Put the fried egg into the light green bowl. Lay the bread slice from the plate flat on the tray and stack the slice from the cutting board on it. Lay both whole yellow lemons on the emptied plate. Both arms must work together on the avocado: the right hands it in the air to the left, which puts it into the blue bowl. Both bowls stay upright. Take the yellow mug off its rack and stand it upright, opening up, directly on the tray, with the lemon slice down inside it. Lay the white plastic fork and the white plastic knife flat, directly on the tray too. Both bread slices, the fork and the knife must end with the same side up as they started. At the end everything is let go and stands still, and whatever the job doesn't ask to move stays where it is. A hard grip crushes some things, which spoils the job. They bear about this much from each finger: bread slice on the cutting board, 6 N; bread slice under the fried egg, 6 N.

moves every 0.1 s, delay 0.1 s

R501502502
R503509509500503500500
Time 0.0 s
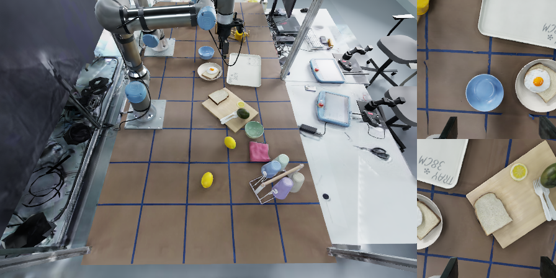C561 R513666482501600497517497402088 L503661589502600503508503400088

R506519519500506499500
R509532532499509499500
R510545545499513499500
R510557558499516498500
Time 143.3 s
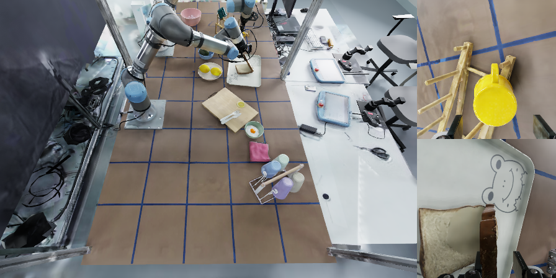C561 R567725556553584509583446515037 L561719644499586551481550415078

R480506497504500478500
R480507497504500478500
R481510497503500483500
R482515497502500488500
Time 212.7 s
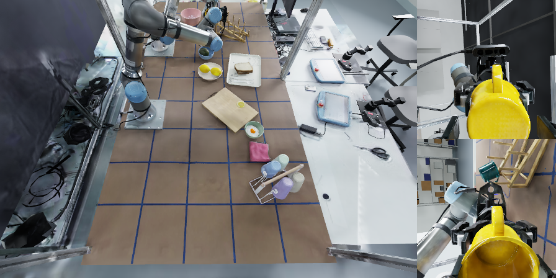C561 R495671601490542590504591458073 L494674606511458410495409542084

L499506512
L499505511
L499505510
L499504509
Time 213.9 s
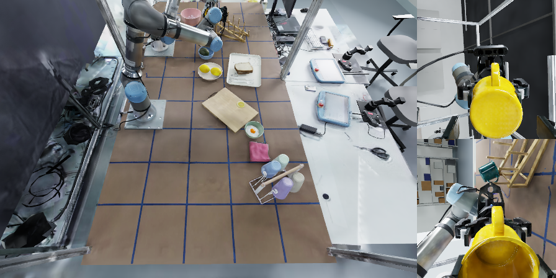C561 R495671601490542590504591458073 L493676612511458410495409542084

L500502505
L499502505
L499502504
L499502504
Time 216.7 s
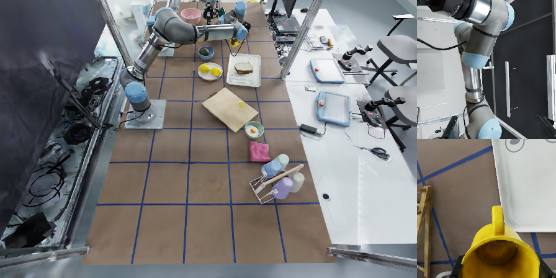C561 R545719597501593537473536410073 L493678615511458410495409542084

R526551455467504503490
R519539461473503502490
R512528470480502502490
R507518480487501501490
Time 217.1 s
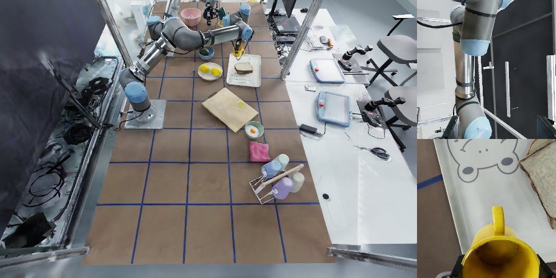C561 R552732586500600509469509405073 L493678615511458410495409542084

R503511488492500501490
R501506494496500500490
R500504497
R500502499
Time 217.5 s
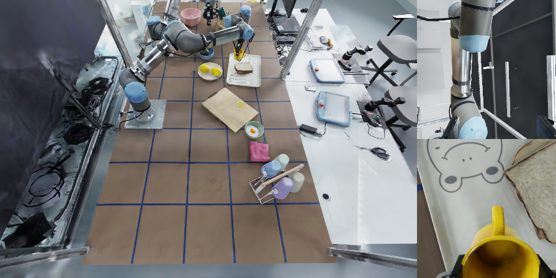C561 R553735582500600501468501405073 L493678615511458410495409542084

R499502499
R499502500
R499502500
hold
hold
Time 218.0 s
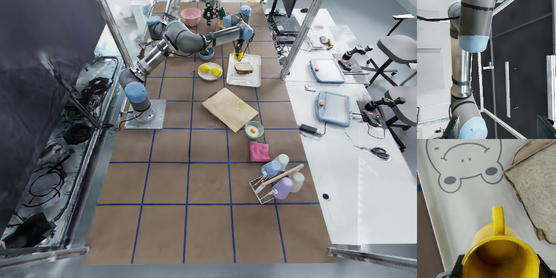C561 R554735582500600500468500405073 L493678615511458410495409542084

R499504500
R499506500
R499508500
R499509499
R500509499
R500509499
R500508499
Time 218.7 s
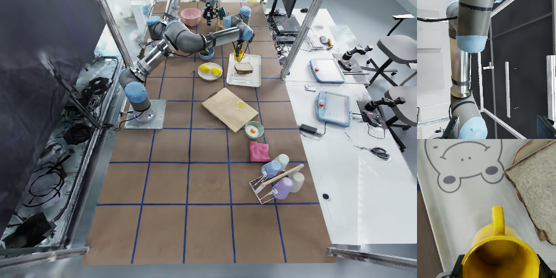C561 R553736582500600500468500405073 L493678615511458410495409542084

R500508499
R500507499
R499507499
R499507499
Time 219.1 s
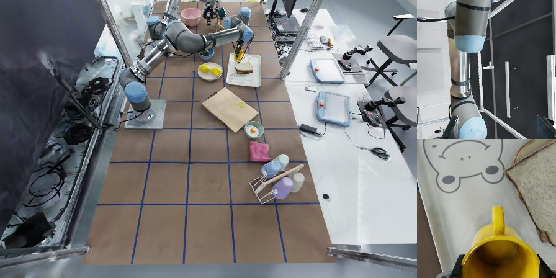C561 R553737582501600500468500405073 L493678615511458410495409542084

R499507499
R500507499
R500506499
R500506499
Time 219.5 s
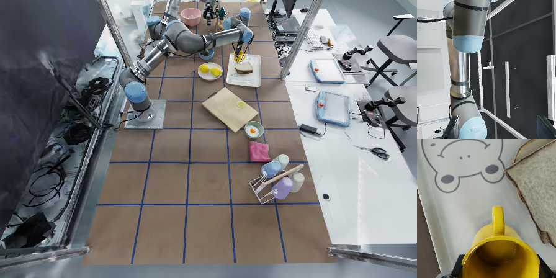C561 R553738582500600500468500405073 L493678615511458410495409542084

R500507499
R500507499
R500507499
R500506499
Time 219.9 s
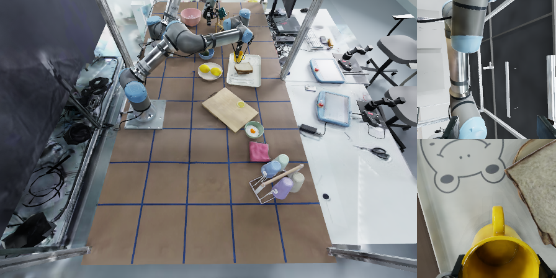C561 R553739582501600500468500405073 L493678615511458410495409542084

R500505499
R499504499
R499504499
R499503499
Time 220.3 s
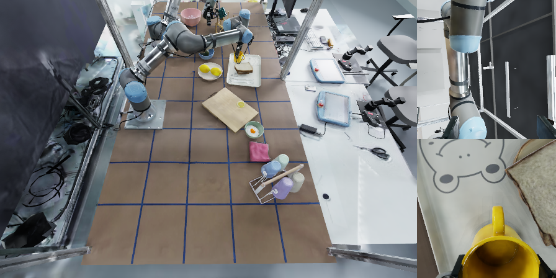C561 R553740582500600500468500405073 L493678615511458410495409542084

R500502499
hold
hold
hold
R500500499500500501515
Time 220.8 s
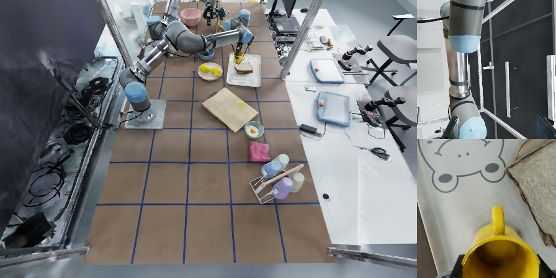C561 R553741582500600500468500405073 L493678615511458410495409542084

R500499500500500501515
R500492500500500501515
R500486500500500500515
R500481500500500500511
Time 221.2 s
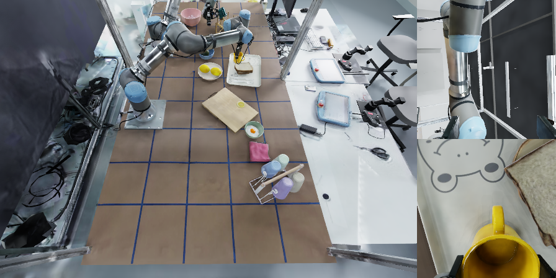C561 R553741582500600500468500405083 L493678615511458410495409542084

R500477500
R501473500
R501470500
R501475500
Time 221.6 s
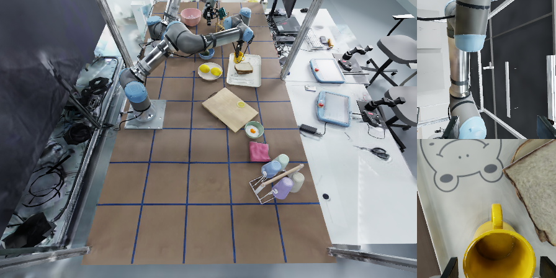C561 R553738582499600500468499405088 L493678615511458410495409542084

R501482500
R500487500
R500491501
R500493501
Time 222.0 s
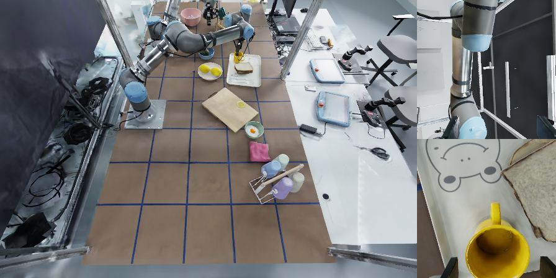C561 R553733582499600500468499405088 L493678615511458410495409542084

R501494501
R501494501
R500495500
R500496500
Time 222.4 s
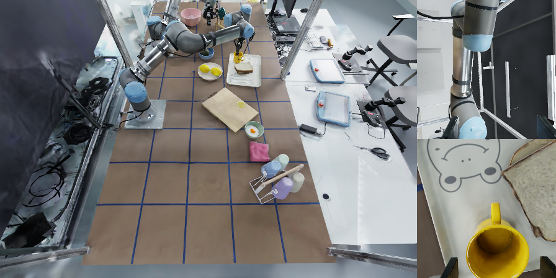C561 R553732582499600500468500405088 L493678615511458410495409542084

R500497500
R500497500
R500496500
R500496500
R500496500
R500496500
R500496501
R501496501
R501497501
R501497501
R500497500
R503499495
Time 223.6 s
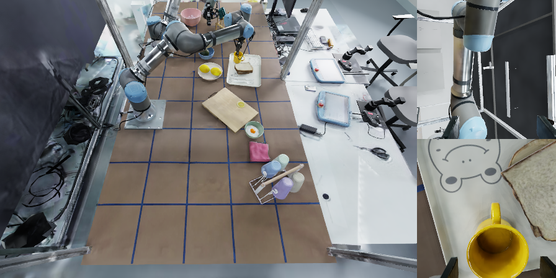C561 R553732582500600500468500405088 L493678615511458410495409542084

R510500479500504500500
R521500455500507500500
R533500425500512500500
R540500395500517500500
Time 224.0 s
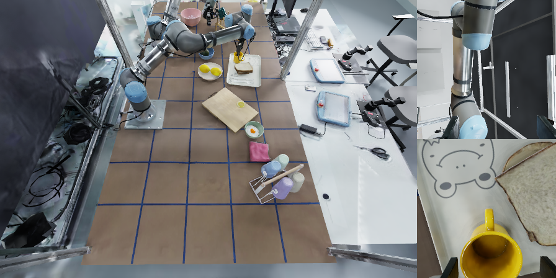C561 R556732578499600500466500406088 L493678615511458410495409542084

R542502366500521500500
R532501389500518500500
R526503372500520500500
R517505358500523500500
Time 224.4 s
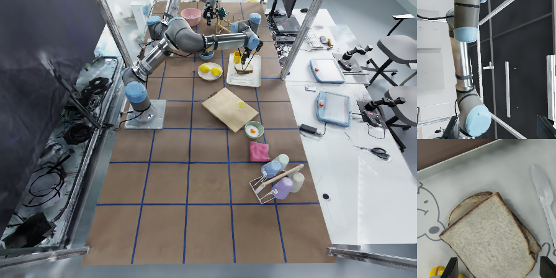C561 R566733551499600500452499412088 L493678615511458410495409542084

R510504384500518500500
R501506368500521499500
R489507359500523499500
R487506387501518499500
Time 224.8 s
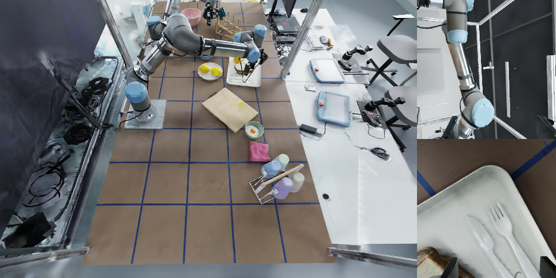C561 R569734524499600499440499420088 L493678615511458410495409542084

R477508378501520500500
R467509378501521500500
R471507404500516500500
R464508405500517500500
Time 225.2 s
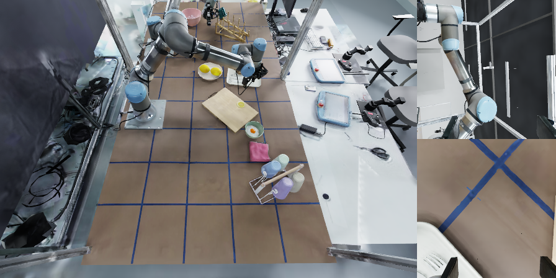C561 R565736491499600500426500433088 L493678615511458410495409542084

R461508413500516500500
R460508422500515500500
R466507438500512500500
R476504459500508499500
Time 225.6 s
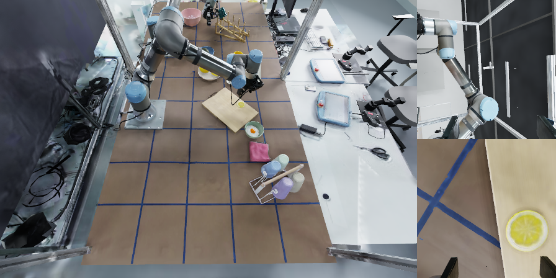C561 R557738469499600500418499443088 L493678615511458410495409542084

R485502476500505499500
R492501488
R496500494
R498500497
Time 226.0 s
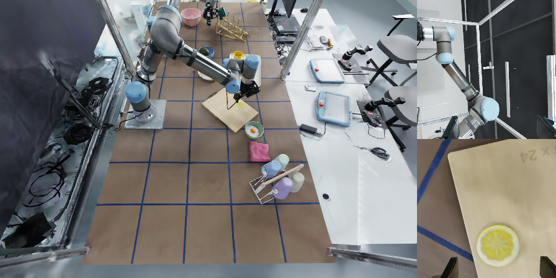C561 R553739462500600500415500447088 L493678615511458410495409542084

R499499498
hold
hold
hold
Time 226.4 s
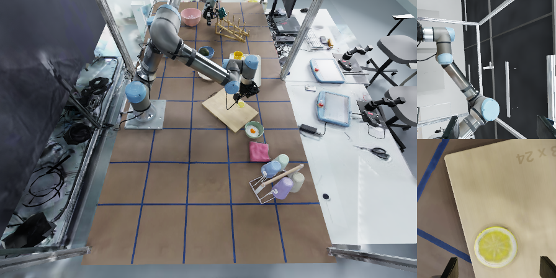C561 R552739461500600500415500448088 L493678615511458410495409542084

hold
hold
R500504501500500500487
R500507501500500500487
R500510501500500500487
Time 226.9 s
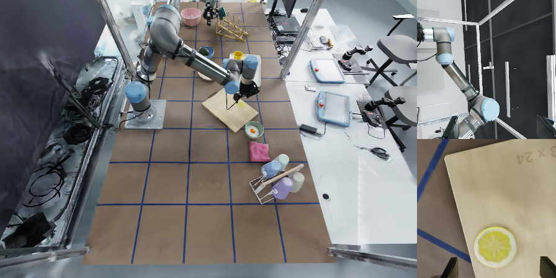C561 R552739461500600500415500448088 L493678615511458410495409542084

R499513501
R499515501
R499514501
R499514501
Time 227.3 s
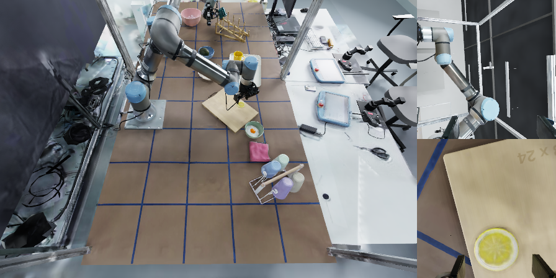C561 R552741461501600500415501448075 L493678615511458410495409542084

R499513501
R499512501
R499511501
R499510501
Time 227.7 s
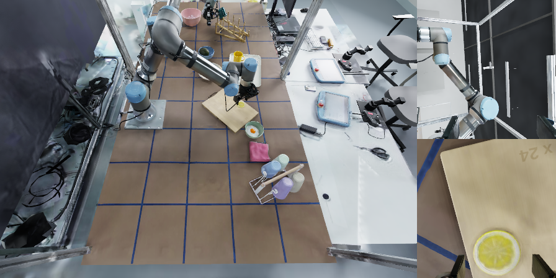C561 R552743461501600500415501448075 L493678615511458410495409542084

R499508501
R499508501
R499507501
R499507501
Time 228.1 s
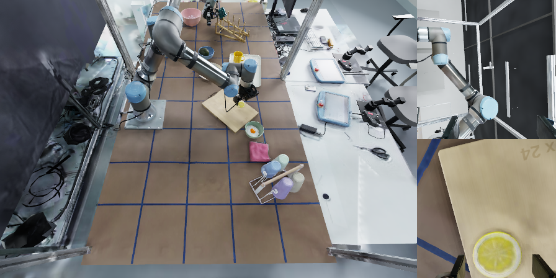C561 R552745461501600500415501448075 L493678615511458410495409542084

R499507501
R499507501
R500507501
R500507501
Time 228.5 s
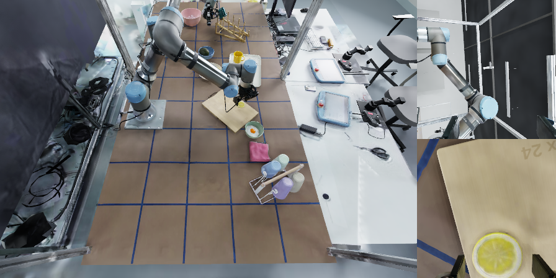C561 R552746461501600500415501448075 L493678615511458410495409542084

R500507501
R499507501
R499507501
R499507501
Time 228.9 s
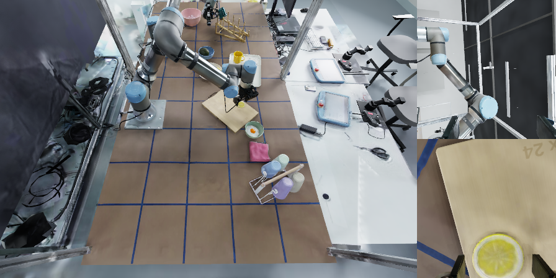C561 R552747461501600500415501448075 L493678615511458410495409542084

R499507501
R499506501
R499505501
R499504501
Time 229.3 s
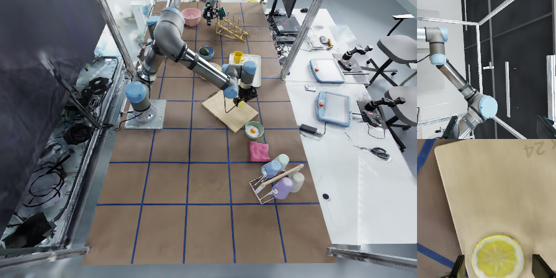C561 R552748461501600500415501448075 L493678615511458410495409542084

R499504501
R499503501
R500502501
hold
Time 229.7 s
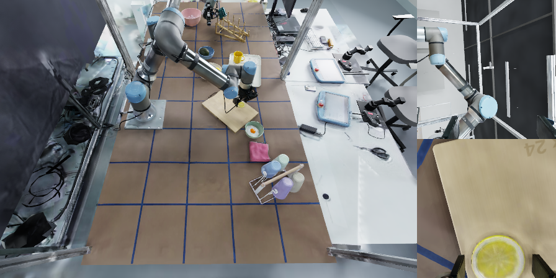C561 R552748461500600500415500448075 L493678615511458410495409542084

hold
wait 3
R500500500500500500460
R500500500500500500460
R500500500500500500460
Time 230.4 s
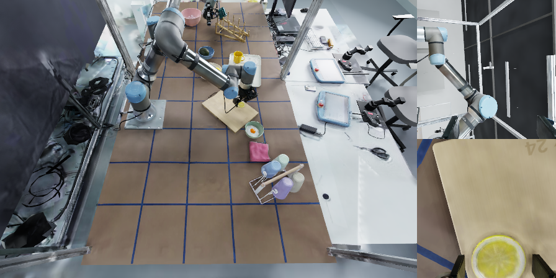C561 R552749461500600500415500448075 L493678615511458410495409542084

hold
R500500500500500500460
R500500500500500500460
R500500499500500500460
